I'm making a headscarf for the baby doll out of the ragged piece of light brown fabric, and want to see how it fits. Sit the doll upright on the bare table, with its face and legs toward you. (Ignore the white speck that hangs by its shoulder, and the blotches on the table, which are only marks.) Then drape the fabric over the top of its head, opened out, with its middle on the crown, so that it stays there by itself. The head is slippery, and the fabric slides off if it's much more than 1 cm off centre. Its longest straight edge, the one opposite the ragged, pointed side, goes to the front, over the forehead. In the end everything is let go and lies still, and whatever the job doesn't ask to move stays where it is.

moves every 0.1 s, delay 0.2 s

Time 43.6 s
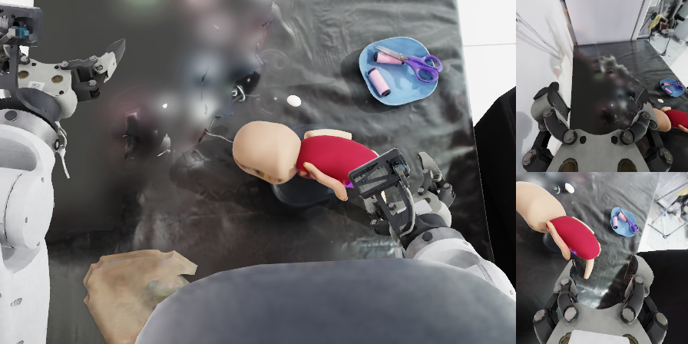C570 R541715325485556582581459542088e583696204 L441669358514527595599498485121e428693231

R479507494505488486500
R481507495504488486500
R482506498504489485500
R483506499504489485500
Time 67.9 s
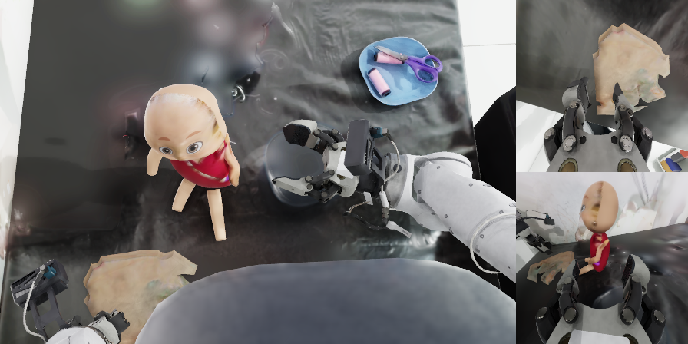C570 R502715334403489520519509598079e592671267 L440739276492594532585490551040e448685177

Re499495504 L501506494
Re499495504 L501503496
R499501499 L501502498
hold
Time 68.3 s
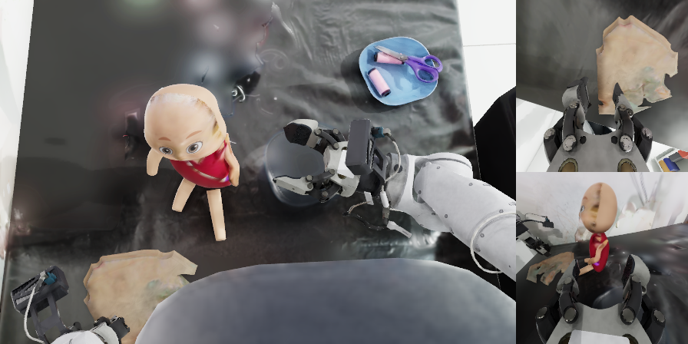C570 R502715334403489520519509598079e592670268 L440740274491595530584491553040e448685176

hold
hold
hold
hold
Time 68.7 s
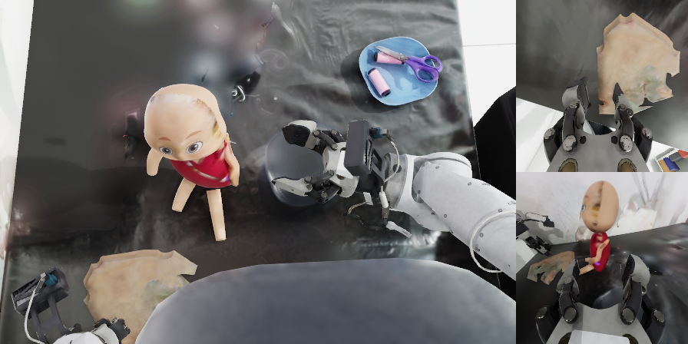C570 R502715334403489520519509598079e592670268 L440740274491595530584491553040e448684176

hold
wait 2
L500503500498500498500
L500506500496500497500
L498504501
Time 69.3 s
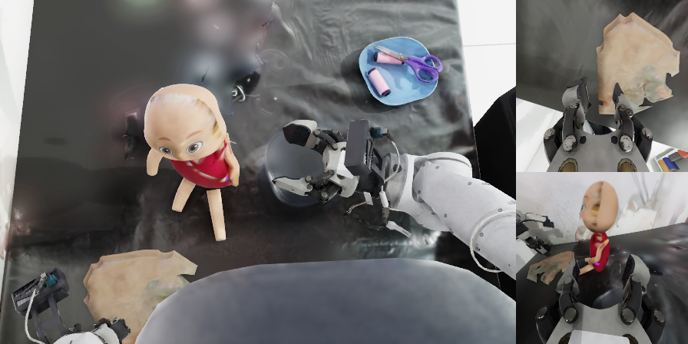C570 R502715334403489520519509598079e592670268 L440741273493596528584491554040e448685177

L498504501
L499506500498501499500
L499505499
L498505500
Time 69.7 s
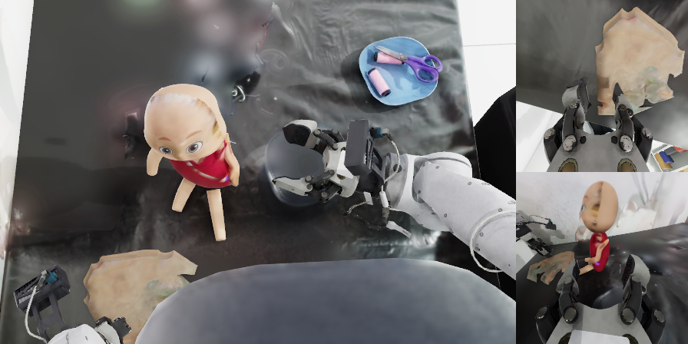C570 R502715334403489520519509598079e592670268 L441743273495597525584490554040e448686179

L498506500
L498505499
L498505500
L498507499
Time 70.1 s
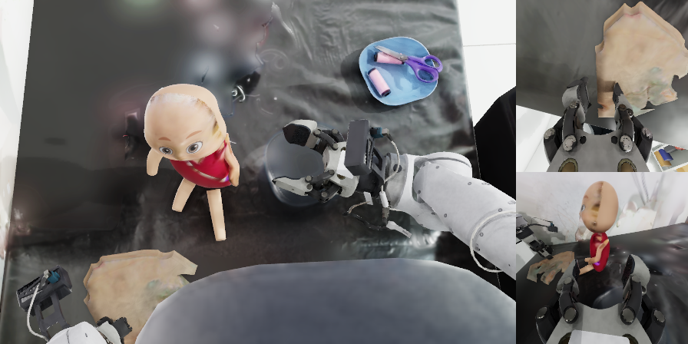C570 R502715334403489520519509598079e592670268 L440745274495597525584490553040e448686179

L500500500
L500500500500500500500
hold
hold
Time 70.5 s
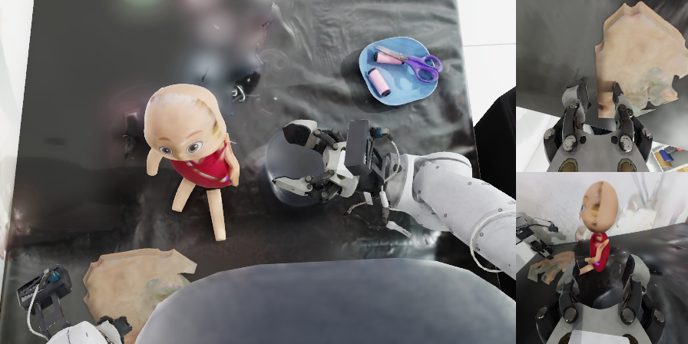C570 R502715334403489520519509598079e592670268 L441745275495596526584490553040e448686179

hold
L499501499500500500460
L499500499500500500460
L499501498499500500474
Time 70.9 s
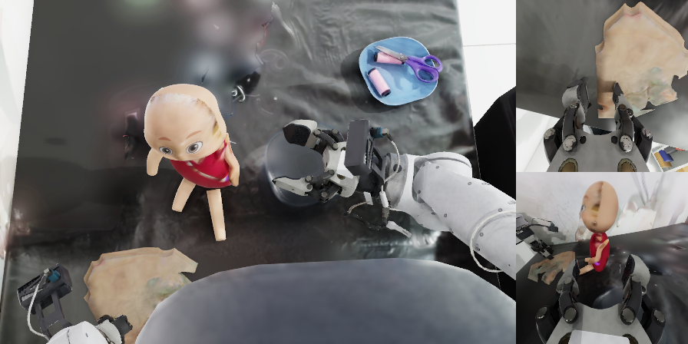C570 R502715334403489520519509598079e592670268 L441745275495596527584489553026e448686179

L501502498499500500492
L501501499500500500492
L501500500500500500492
hold
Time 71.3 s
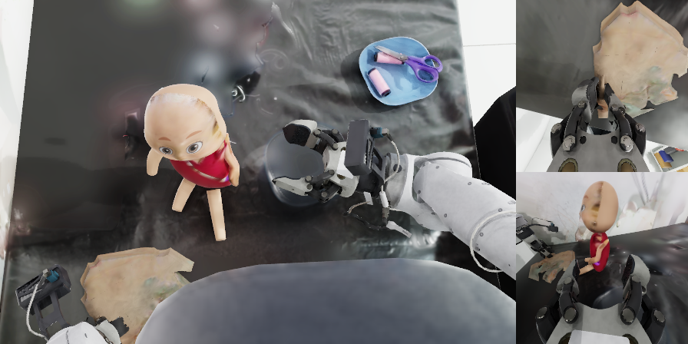C570 R502715334403489520519509598079e592670268 L440745274495596527584490554009e448686179

hold
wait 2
L506485506505496496492
L512470511511491491492
L510469516513489491492
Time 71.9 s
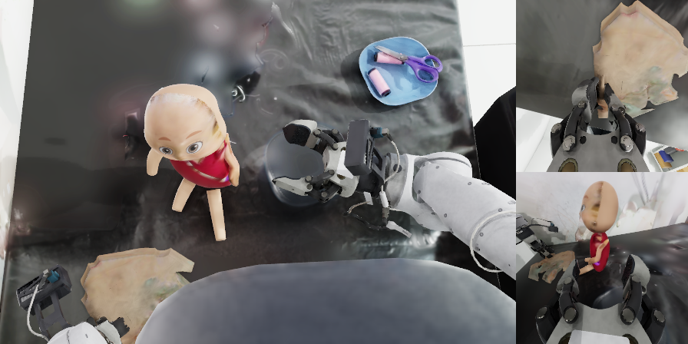C570 R502715334403489520519509598079e592670268 L443741276498595531581483556009e450685178

L507477517512488492492e504494491
L505483519513487493492e501494491
L503487519513489494492
L502488517512488493492
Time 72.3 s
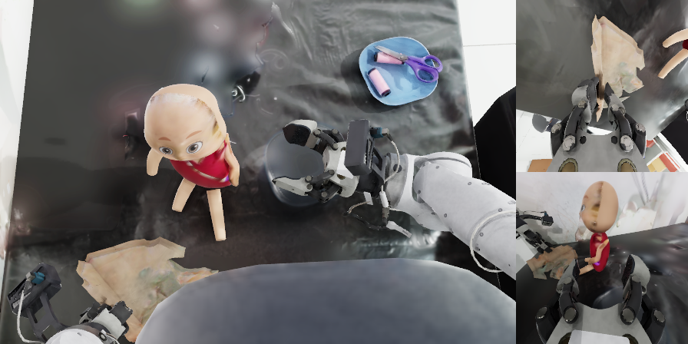C570 R502715334403489520519509598079e592670268 L446733283502589546569465564009e454683176

L499488517513487494492e510493493
L496487516513487494492e504492491
L495487513512489494492
L492485512513489494492
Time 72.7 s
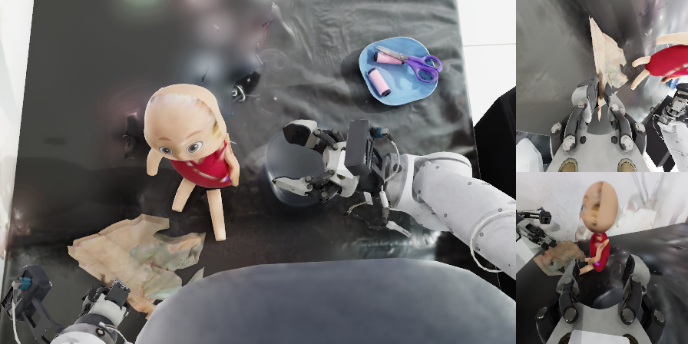C570 R502715334403489520519509598079e592670268 L447728290501578562552446566009e459680173

L490484511513488494492e509490492
L487483508513487494492e503491491
L488482507513488495492
Re500500500 L492490503507492497492e500495494
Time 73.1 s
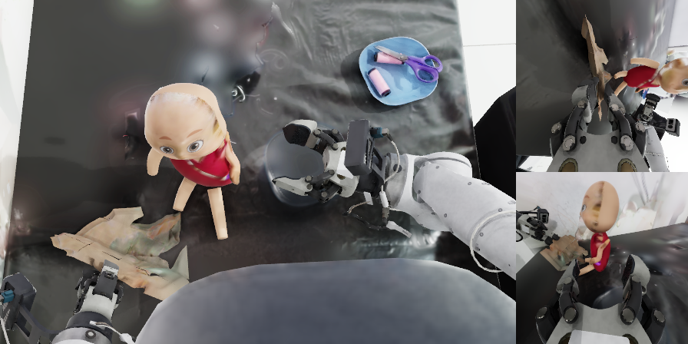C570 R502715334403489520519509598079e592670268 L443720296496563578533427560009e464676170

L491489502507492497492e496496493
L488482505512490497492
Re500500500 L492489502507493498492e499496495
L491490502507492497492e495498496
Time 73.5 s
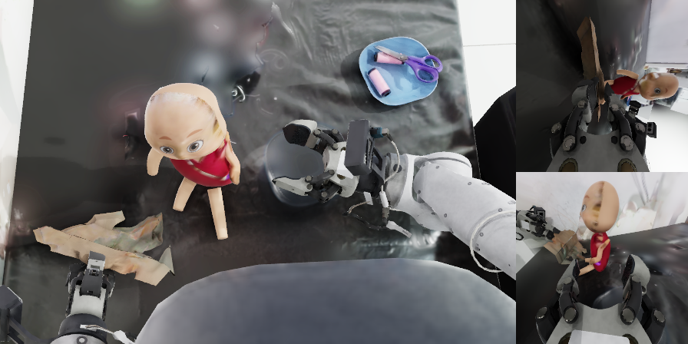C570 R502715334403489520519509598079e592670268 L439715298488553584521418554009e465673168

L489482507512490496492
L493489504507493497492
L497497500501497499492e498500499
L498498499e494501498
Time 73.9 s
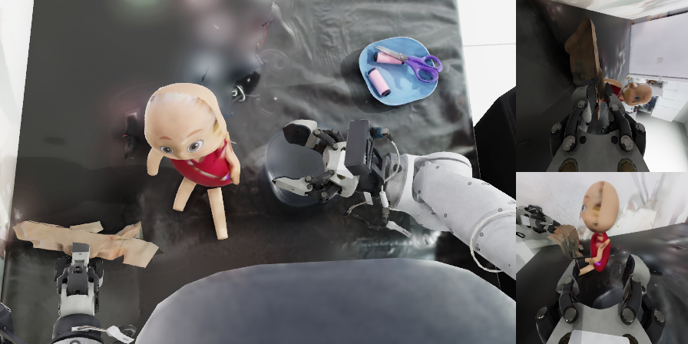C570 R502715334403489520519509598079e592670268 L437711300482545588512412547009e466672167

L499497500
L499498500
L498498500
L499498500
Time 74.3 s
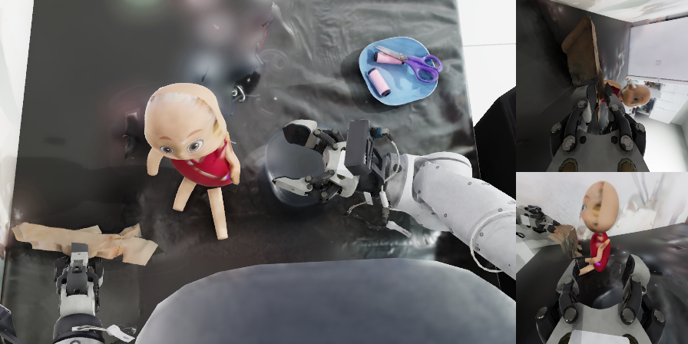C570 R502715334403489520519509598079e592670268 L437711299481545587511413547009e466672167

hold
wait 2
Le485504496
Le470506494
Le465507494
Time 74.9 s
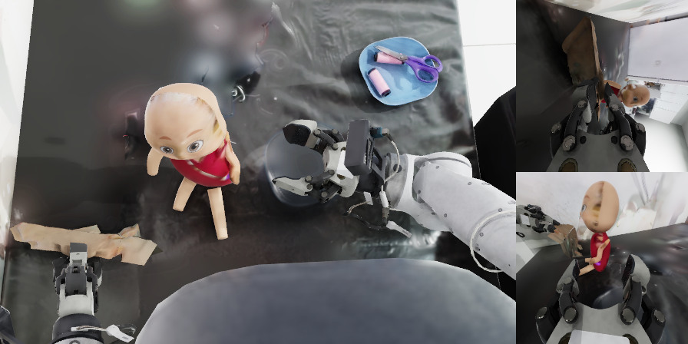C570 R502715334403489520519509598079e592670268 L436710299481545587511412547009e463672166

Le463507496
Le458506497
hold
hold
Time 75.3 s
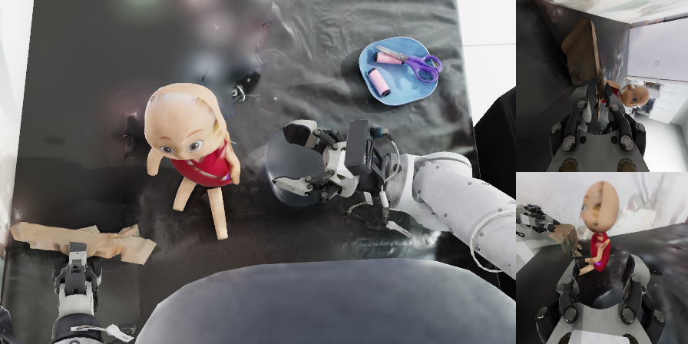C570 R502715334403489520519509598079e592670268 L436710300481544588512412546009e453674165

L499502499
hold
hold
hold
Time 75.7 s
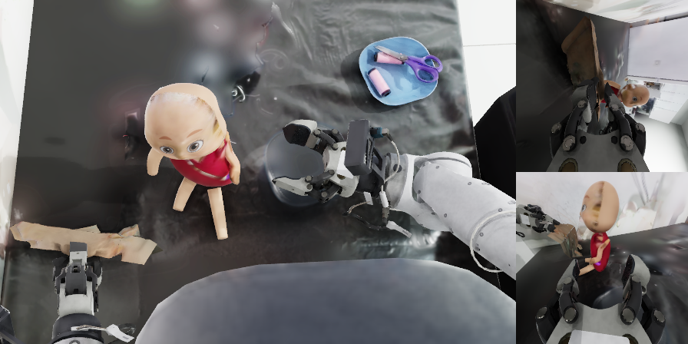C570 R502715334403489520519509598079e592670268 L436710300481544588512412547009e449675165

hold
hold
hold
hold
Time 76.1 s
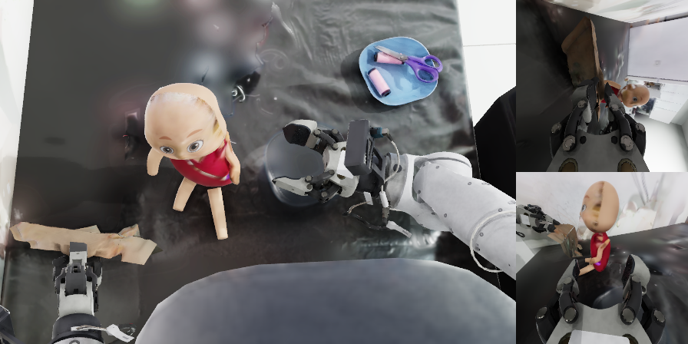C570 R502715334403489520519509598079e592670268 L436710300481544588512412547009e447675164

hold
L511498500508500502492
L523497501515500505492
L525503495515501503492
L520501494517502500492
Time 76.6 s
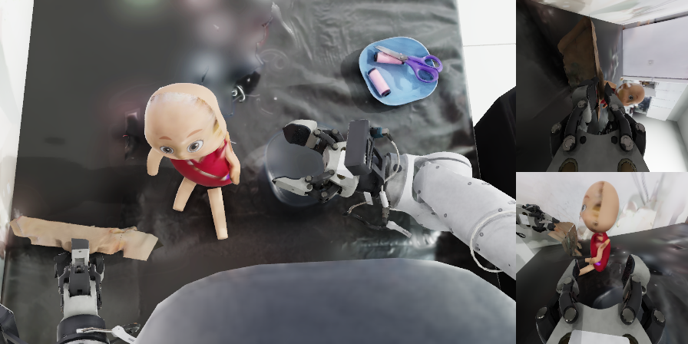C570 R502715334403489520519509598079e592670268 L440708300479532592516408535009e447674164

L511500493517503499492
L507499493516504498492
L501495495515504497492
L498491497515504495492
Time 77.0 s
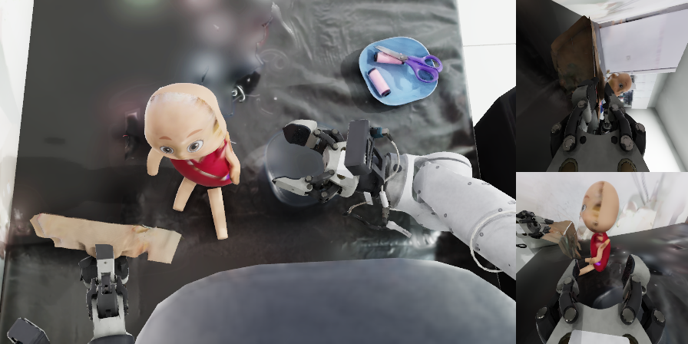C570 R502715334403489520519509598079e592670268 L446706298484506598514401509009e445673163

L494484501514505493492
L493481505512505492492
L491472512509505492492
L491468516507505491492
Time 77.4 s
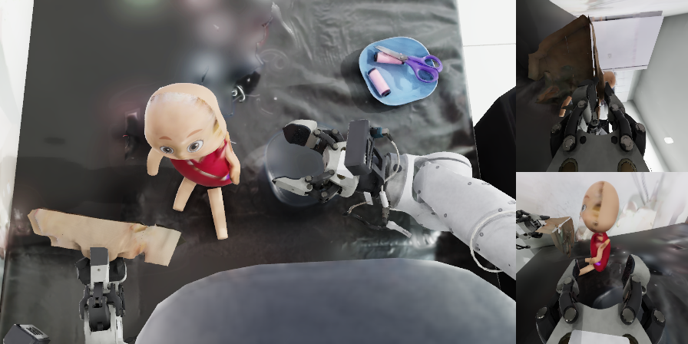C570 R502715334403489520519509598079e592670268 L444699299490487599501401487009e438675165

L490459522505505490492
L491458526502506490492
L492452529501505491492
L492451532499504491492
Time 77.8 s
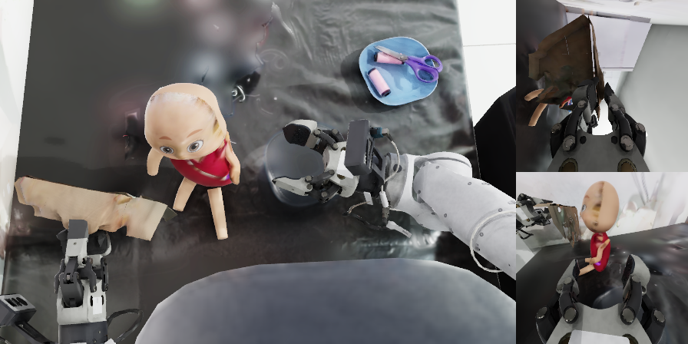C570 R502715334403489520519509598079e592670268 L441687307495485599486402484009e433679169

L494449535498504493492
L496451537496504495492
L498454538495503497492
L500456539495502499492
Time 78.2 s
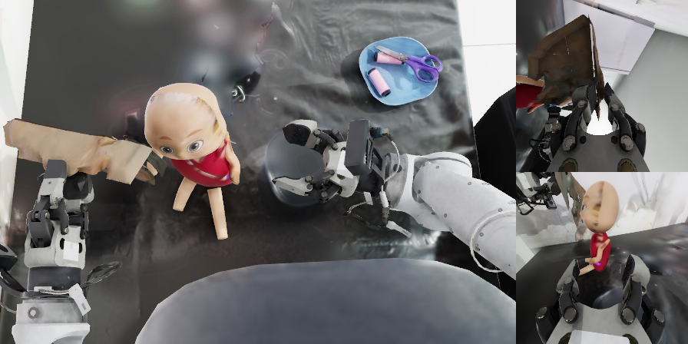C570 R502715334403489520519509598079e592670268 L439669323500496600474404496009e429687184

L504465536495500501492
L506471533495499502492
L508481525496500502492
L511484525496499504492
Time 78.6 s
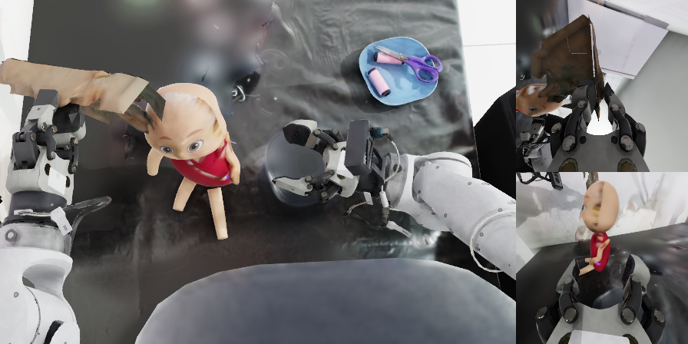C570 R502715334403489520519509598079e592670268 L441660336501507600476403507009e430694203

L516491528492497506492
L514490521496498504492
L519494519497497505492e508497534
L523504522493493508492e514495538
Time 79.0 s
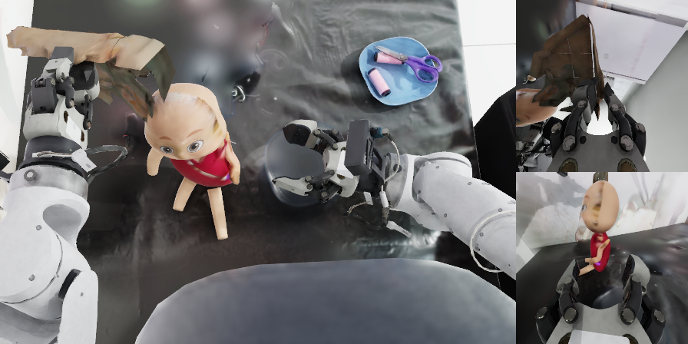C570 R502715334403489520519509598079e592670268 L446656346496516599483402515009e435695223

L523500517495496505492
L524503511496496505492
L525510510496492507492
L529511510496494505492
